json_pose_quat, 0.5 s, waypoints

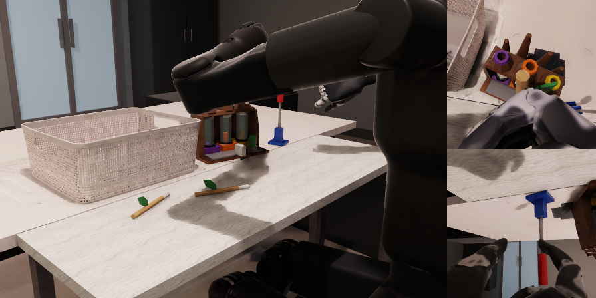R 419 -281 123, 74 -20 -65, 26 97 0, 34, tips 7 92 171, 8 147 180, -12 101 122, -23 102 122, -37 101 124. L 536 -81 214, 57 0 -82, 20 -97 15, 8, tips 29 115 161, 30 150 165, 30 111 106, 50 114 101, 65 118 97. Camera -250 746 357, 69 -67 -28, -70 -72 0
{"right": {"position": [0.419, -0.281, 0.123], "rotation": [0.416, 0.118, 0.900, -0.055], "gripper": 0.034, "thumb": [0.007, 0.092, 0.171], "index": [0.008, 0.147, 0.180], "middle": [-0.012, 0.101, 0.122], "ring": [-0.023, 0.102, 0.122], "little": [-0.037, 0.101, 0.124]}, "left": {"position": [0.536, -0.081, 0.214], "rotation": [0.039, 0.946, 0.120, 0.299], "gripper": 0.008, "thumb": [0.029, 0.115, 0.161], "index": [0.030, 0.150, 0.165], "middle": [0.030, 0.111, 0.106], "ring": [0.050, 0.114, 0.101], "little": [0.065, 0.118, 0.097]}}

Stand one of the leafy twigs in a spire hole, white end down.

{"right": {"gripper": 0.040, "thumb": [0.007, 0.093, 0.171]}, "left": {"position": [0.585, -0.144, 0.240], "rotation": [-0.001, 0.911, 0.009, 0.411], "gripper": 0.000}}
